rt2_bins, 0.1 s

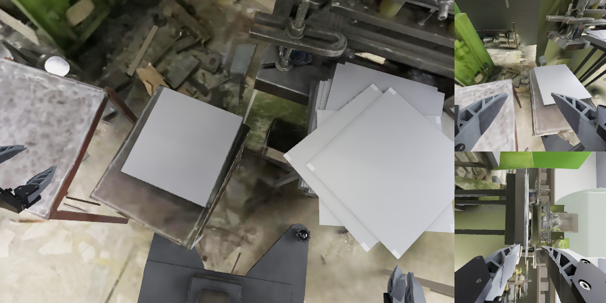R 271 -366 219, 99 11 3, -2 -1 100, 40. L 357 412 255, 76 -28 -59, -36 -93 -1, 79. Camera 297 -1 837, 25 5 -97, 18 -98 0

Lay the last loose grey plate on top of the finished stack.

0 127 128 128 128 128 128 127 128 128 128 128 128 128 0
